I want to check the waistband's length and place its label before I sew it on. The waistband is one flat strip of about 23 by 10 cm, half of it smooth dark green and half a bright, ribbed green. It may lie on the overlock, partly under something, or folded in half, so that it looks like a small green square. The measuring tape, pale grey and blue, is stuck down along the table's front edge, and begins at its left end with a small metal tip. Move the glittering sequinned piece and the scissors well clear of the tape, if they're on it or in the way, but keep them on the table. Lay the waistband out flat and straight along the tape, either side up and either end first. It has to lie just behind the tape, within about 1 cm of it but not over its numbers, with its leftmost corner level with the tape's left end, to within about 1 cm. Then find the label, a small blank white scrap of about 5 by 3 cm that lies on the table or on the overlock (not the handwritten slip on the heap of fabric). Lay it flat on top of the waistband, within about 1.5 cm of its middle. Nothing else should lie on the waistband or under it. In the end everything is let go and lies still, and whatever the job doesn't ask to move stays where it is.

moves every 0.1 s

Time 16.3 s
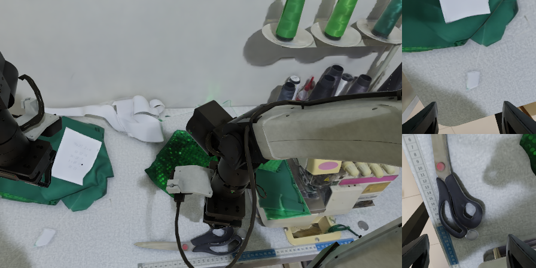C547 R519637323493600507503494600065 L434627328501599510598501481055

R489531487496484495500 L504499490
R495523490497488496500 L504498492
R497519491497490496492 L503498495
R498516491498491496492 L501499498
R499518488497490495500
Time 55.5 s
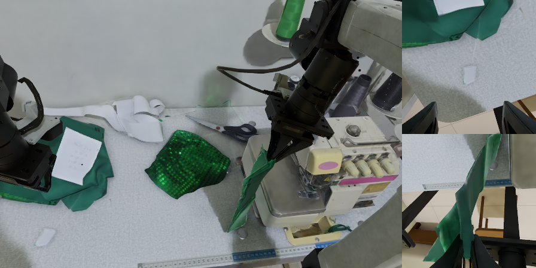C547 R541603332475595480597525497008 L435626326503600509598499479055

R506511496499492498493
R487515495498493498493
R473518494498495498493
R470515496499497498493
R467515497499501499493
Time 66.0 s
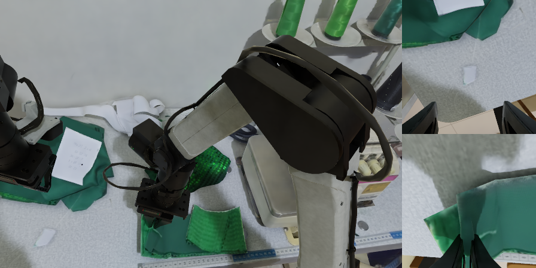C547 R489656323476596486597522490008 L435626326503600509598499478055

R492509502505503501493
R493508504505503501493
R494507504504503501493
R494507503504502501493
R495505503504502501493
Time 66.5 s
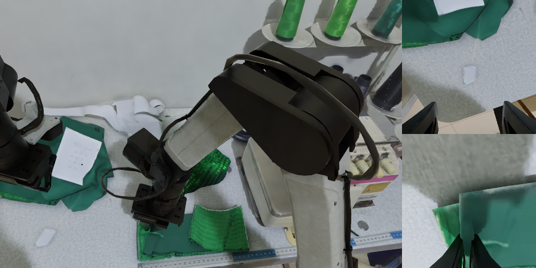C547 R487659323476597491597523488008 L435626326503600509598499478055

R496503502503501501493
R497500502
R497499502
R498499502
R498499501
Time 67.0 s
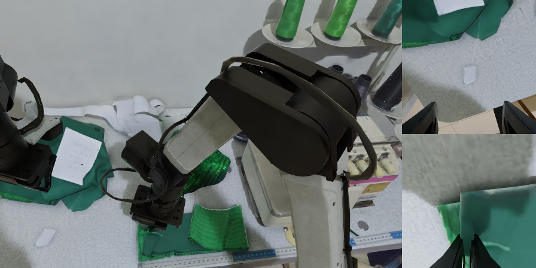C547 R486660323476597493596523488008 L435626326503600509598499478055

hold
hold
hold
hold
R498499502
R498499503
R498499503
R498499503
R497498503
R497498503
R498498503
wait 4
R500500499499500500519 L499514494499499500500
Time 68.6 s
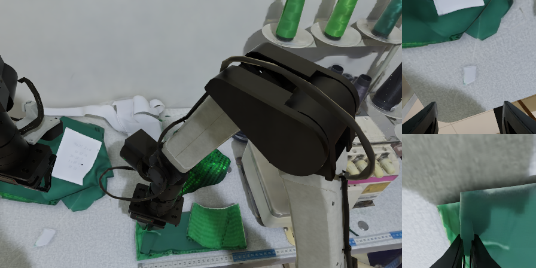C547 R485660324475597494596524488010 L435627326503600509598499478055

R500500500500500500519 L498528489497498501500
R500500500500500500515 L498536486496498501500
R502491500 L496540486496498501500
R503481500 L494540488497498502500
R503475501 L494537490498498502500
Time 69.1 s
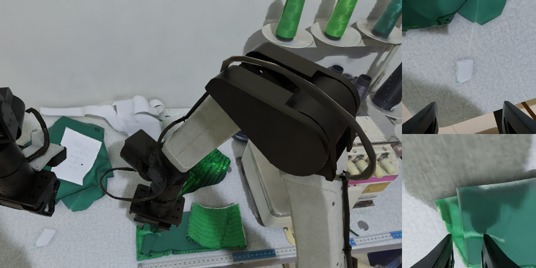C547 R487659323477597492597522488026 L435640319503600502598498480055

R501466504 L494538490498498503500
R500462505 L493540491498498503500
R501466504 L493538491498498503500
R511464505503499500507 L493525495500498502500
R521462507505498498507 L494511501502499502500
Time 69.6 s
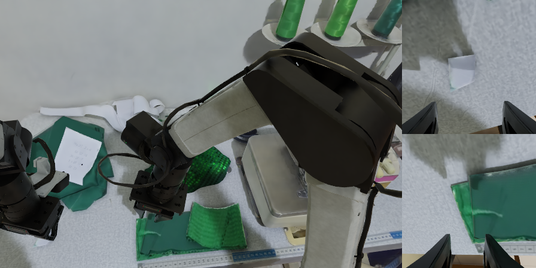C547 R488648325476597494596523488031 L434653315502600498598498482055

R526460508506497498500 L495503504503499502500
R529459509508497498508 L497502501
R532462508508496497508 L498502498
R534463508508496496500 L499502496
R527475504506496496500 L499502496
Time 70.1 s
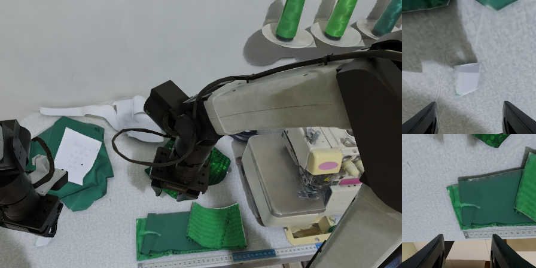C547 R497633329477597502597523491040 L434654316501600500598499482055

R527476503506496495508 L500501496
R528473504506496495508 L500500498
R532465508508496496500
R523469508507497498500
R522468508508496498507
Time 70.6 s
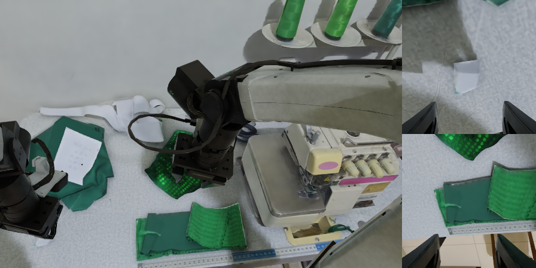C547 R507623332481598508598519495049 L434654316501600500598499482055

R524468508508496497507
R530463510509496497500
R522469508508497498500
R522469507508496497508
R524469506508495497508
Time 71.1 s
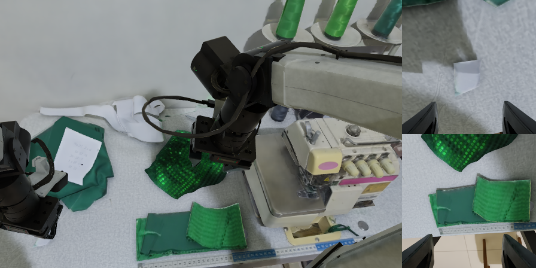C547 R515613335484598514599517500059 L434654316501600500598499482055

R529462509509495497500
R523468508508497498500
R522468507508496497508
R524469505508495497508
R529463507509495497500
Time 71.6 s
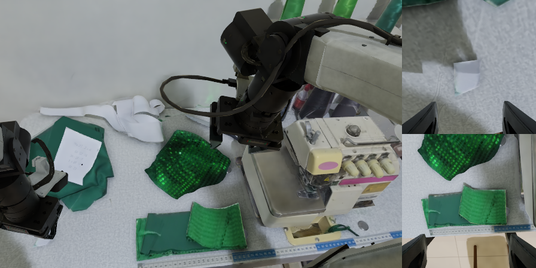C547 R524602338486597521599514503069 L434654316501600500598499482055

R523469506508496498500
R521469506508495497507
R523469505508495497507
R528463507509495497500
R522469506509496498500
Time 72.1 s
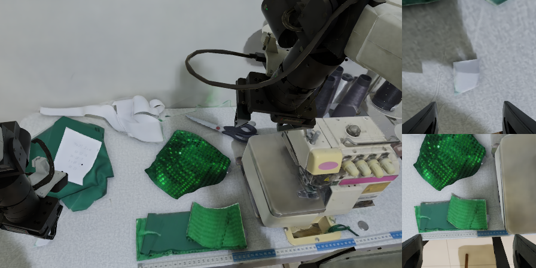C547 R534591342488595529599511506075 L434654315501600500598499482055

R520469504509495497508
R522469504508495497508
R527462507509495497505
R520469506508496498500
R518471504508495498508
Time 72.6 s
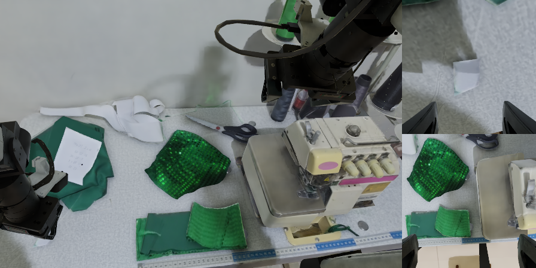C547 R543580346491592537599506509085 L434654315501600500598499482055

R519471503507494498507
R523466506508495498500
R517471506508495499500
R511478504506494499508
R509483503504494499508
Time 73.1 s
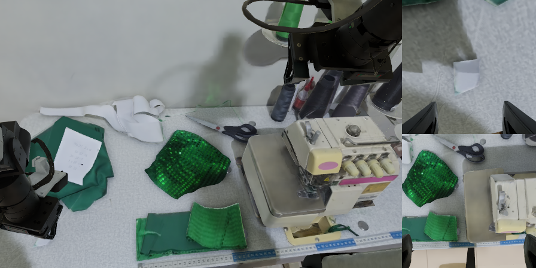C547 R552570348493590543599502512096 L434654315501600500598499482055

R509481504505495500500
R507482504505495500500
R505484503505496500500
R503487502504496500500
R502488503504497501500
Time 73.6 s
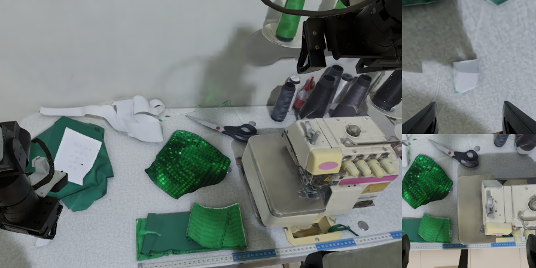C547 R556565349494589545599500514098 L434654315501600500598499482055

R502488503504497501500
R502488503504497501500
R502488503505497501500
R501490502504498501500
R499492502504498502500
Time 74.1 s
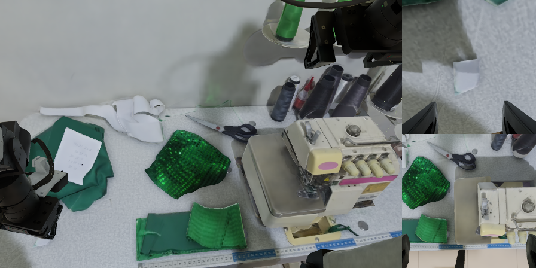C547 R558563350494588547599499516098 L434654315501600500598499482055

R497493502503498502500
R497494502503498502500
R497494502503499502500
R497494502504499501500
R498494502504499501500
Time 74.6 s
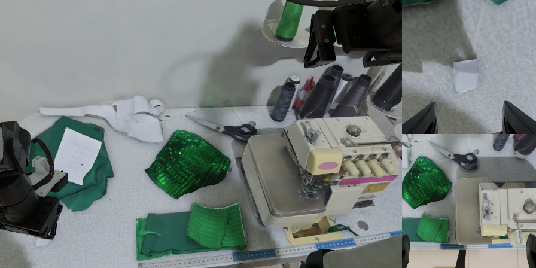C547 R557563350492588546599500517098 L434654315501600500598499482055

R499495502503499501500
R499495501503500501500
R500495501503500500500
R500496501
R500497501
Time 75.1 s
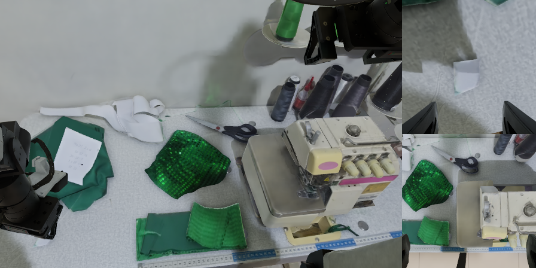C547 R557561350491587549599500517098 L434654315501600500598499482055

R500499501
hold
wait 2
L499515501
L499528502
L499528501
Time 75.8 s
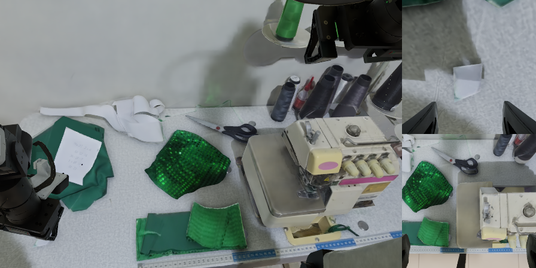C547 R557561350491587549599500517098 L434658315501600499598499482055

L499524501
L498517505
L498515506
L499514502
L499511500
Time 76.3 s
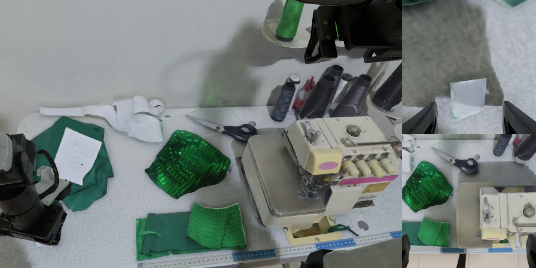C547 R557561350491587549599500517098 L434663316501600500598499482055

L499510500
L500508499
L500507498
L500506498
L500506497
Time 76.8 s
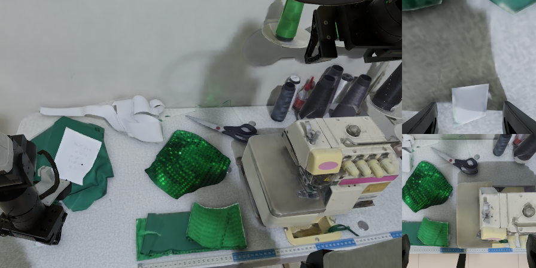C547 R557561350492587549599500517098 L433663317500600501598500482055

L500506497499500500491
L500505497499500500491
L500503497499500500495
L501503497
L501503497
L501503497
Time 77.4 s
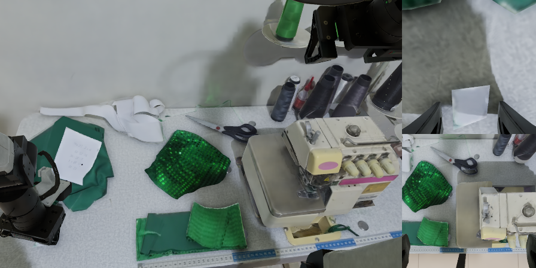C547 R557561350492587549599500517098 L433664317500600501598500482047

L501503497498500499489
L501503497498500499489
L501503497499500500494
L500503497
L500503497
L501503496
L501503496498500499490
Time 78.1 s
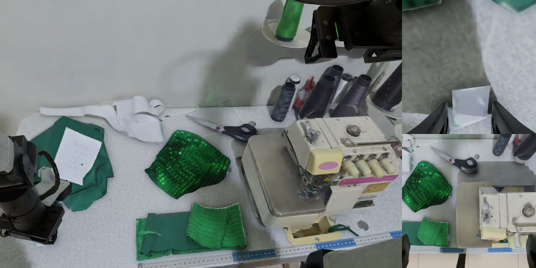C547 R557561350492587549599500517098 L433664317500600501598500482035

L501503496498500499490
L501501496498500499494
L501501497
L500501496
L500501496
L500501497499500500491
L500501496499500500491
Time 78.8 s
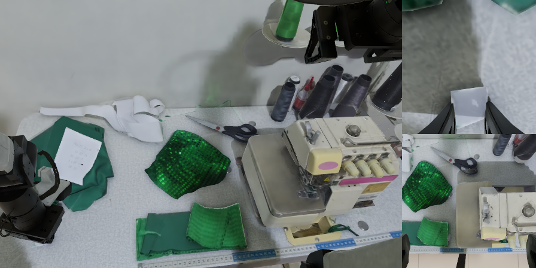C547 R557561350492587549599500517098 L433664317500600501598500482027

L501501496499500500493
L501501496499500500493
L501501496499500500493
L501483497
L501465497
L501466497
L500474501
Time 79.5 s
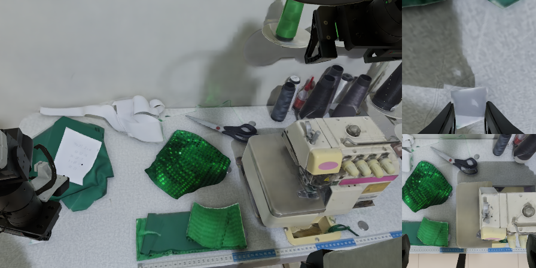C547 R557561350492587549599500517098 L433658316500600501598500482027

L500488500
L500493500
L499493504
L498493506
L498494506
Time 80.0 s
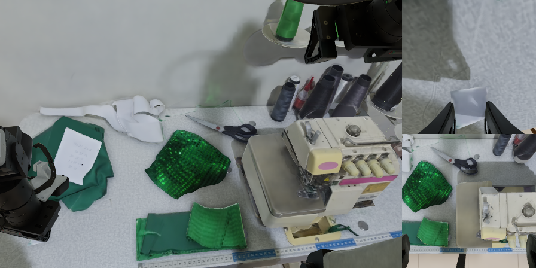C547 R557561350492587549599500517098 L434656315501600498598499483027

L499495505
L499496503
L499498502
L500499502
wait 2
L515500503500499500490
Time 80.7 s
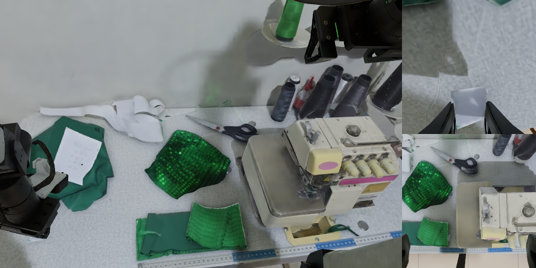C547 R557561350492587549599500517098 L434655316500600499599500483026

L530499504500497500490
L542499505500496500490
L533499502500495499490
L531501500499492499490
L534501499499490499490
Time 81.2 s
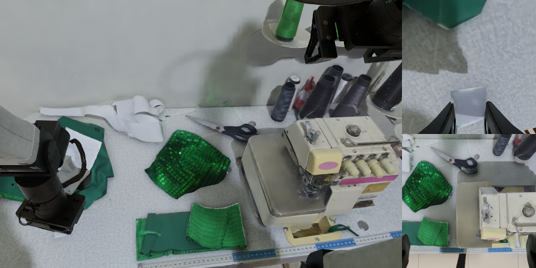C547 R557561350492587549599500517098 L446655318500600500599500483026

L544501501499491499490
L534501501499492499490
L532501502499491499490
L534502501498490500490
L543503500497491500490
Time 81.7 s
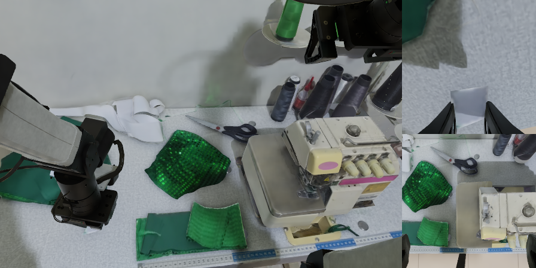C547 R557561350492587549599500517098 L462653321500600502599500488026

L532505497497492500490
L530505496497491500490
L532506496496490500490
L541506498496491500490
L532506498497493500490
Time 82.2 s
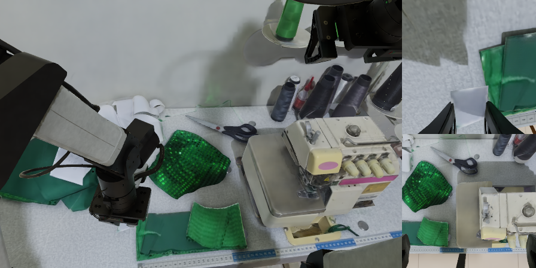C547 R557561350492587549599500517098 L477653323502600502600499493026

L530505497497492501490
L532506496496492501490
L540506498496492502490
L530506496497493501490
L528507495496492502490
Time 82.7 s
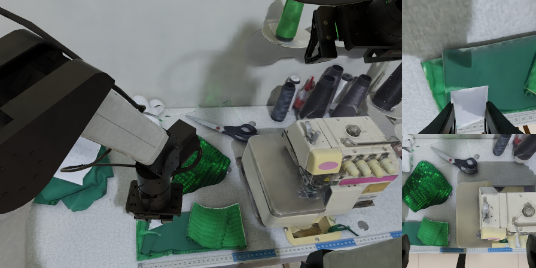C547 R557561350492587549599500517098 L492652325503600503600497499026

L529507494496492502490
L535508497496492502490
L529507495497494502490
L521513494496494503490
L514518493496495503490
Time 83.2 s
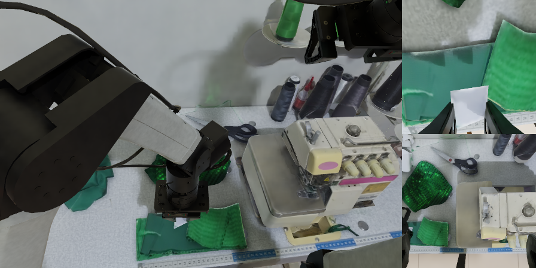C547 R557561350492587549599500517098 L505652326503600503600497505026

L513521493496496503490
L511520493496497503490
L511517496497498502490
L509515497498498501490
L507514495498499502490
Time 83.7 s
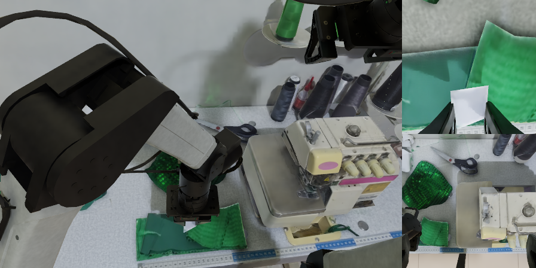C547 R557561350492587549599500517098 L509656326502600501600498508026

L507514495
L506513496
L502515496
L499517495
L499516495
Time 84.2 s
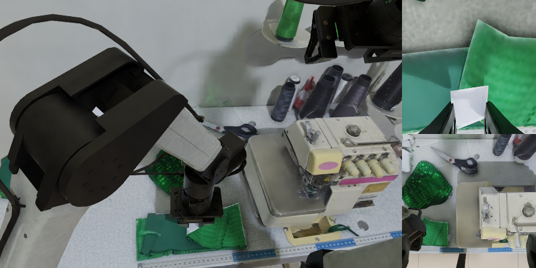C547 R557561350492587549599500517098 L511658326501600501600499508026

L500514495
L499512495
L499511495
L499511495
L499511495
